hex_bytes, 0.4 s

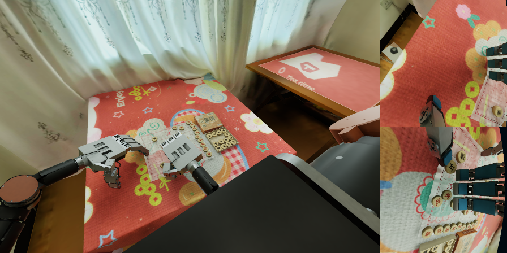R -75 592 353, 6 99 15, 6 15 -99, 14, tips -98 -68 134, -92 -100 129, -61 -106 117, -35 -121 112. L -279 581 305, -19 97 -15, 10 17 98, 145, tips -104 36 147, -159 207 125, -127 221 126, -95 234 127. Base. Head -32 46. Camera 613, 0 71 70, 100 0 0

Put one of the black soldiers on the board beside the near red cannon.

7F680C85E800800800E7380080080080080080080080080080080080080080080080080080000E800800800800800800800800800800800800800800800800800
